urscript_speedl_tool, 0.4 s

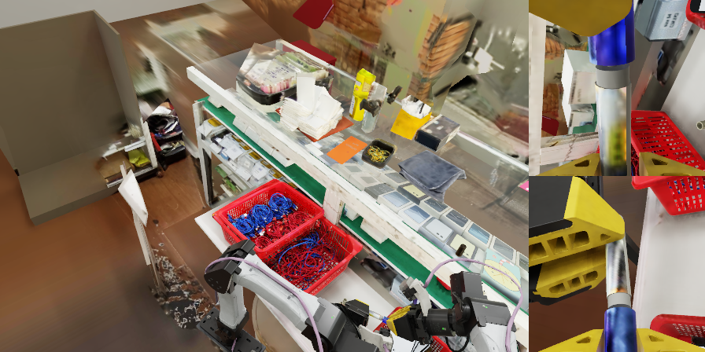R 308 852 406, -76 58 29, 59 43 69, 14. L 243 868 440, 59 41 69, -11 89 -43, 17. Camera 1126, 0 68 73, 100 0 0

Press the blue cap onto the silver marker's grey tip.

speedl(in_tool([0.029, -0.006, 0.018, 0.23, 0.09, 0.12]), a=5) # right
rq_move(255) # right
speedl(in_tool([0.077, -0.002, -0.020, -0.05, 0.22, -0.32]), a=5) # left
rq_move(255) # left
